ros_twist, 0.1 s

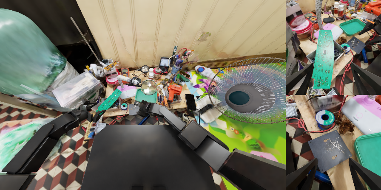R 441 57 41, 31 60 -74, 93 -36 10, 68. L 407 309 149, 66 -48 -57, -59 -81 0, 85. Base. Camera 217 23 646, 50 0 -87, 0 -100 0

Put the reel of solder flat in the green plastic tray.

right_twist: {linear: {x: -0.032, y: 0.198, z: -0.004}, angular: {x: 0.03, y: 0.24, z: 0.02}}
right_gripper: {position: 0.071}
left_twist: {linear: {x: 0.000, y: 0.000, z: 0.000}, angular: {x: 0.00, y: 0.00, z: 0.00}}
left_gripper: {position: 0.086}
cmd_vel: {linear: {x: 0.000, y: 0.000}, angular: {z: 0.00}}
